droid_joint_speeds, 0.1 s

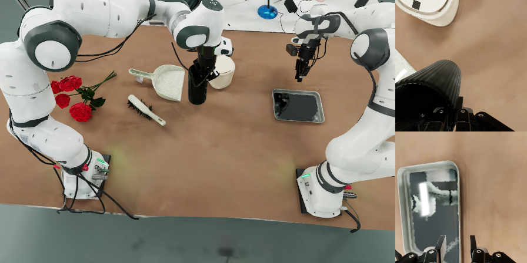R joints -3 39 7 -93 -4 103 -84, 551 -491 81, -47 0 -88, 88 0 -47, 37. L joints -22 23 -38 -101 13 115 -22, 368 15 239, -4 0 -100, -64 -77 2, 7. Camera -289 14 1030, 45 2 -89, 7 -100 1

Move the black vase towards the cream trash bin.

[0.00, 0.00, 0.00, 0.00, 0.00, 0.00, 0.00, 0.56, -0.08, 0.10, 0.03, 0.07, 0.06, 0.01, -0.06, 1.00]
